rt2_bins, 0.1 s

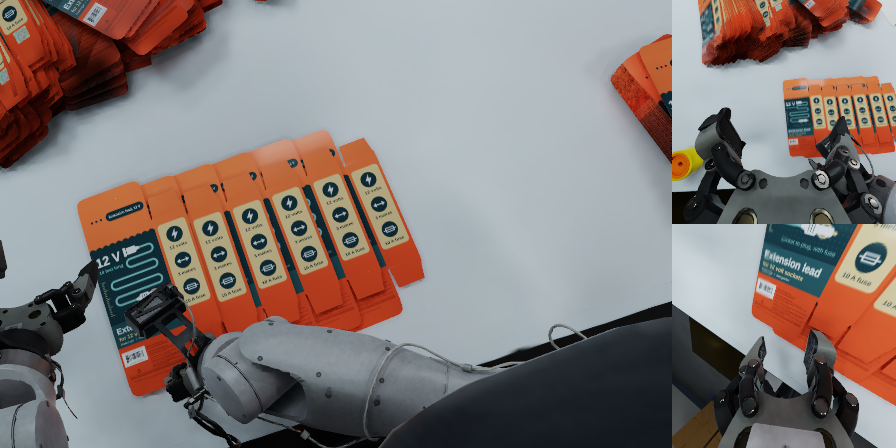R 313 233 40, 19 45 -87, 40 -85 -35, 55. L 435 333 250, 76 -3 -65, -4 -100 0, 120. Camera 196 61 1063, 24 -8 -97, -31 -95 0

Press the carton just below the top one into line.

0 128 128 128 128 128 128 138 128 128 128 128 128 128 0
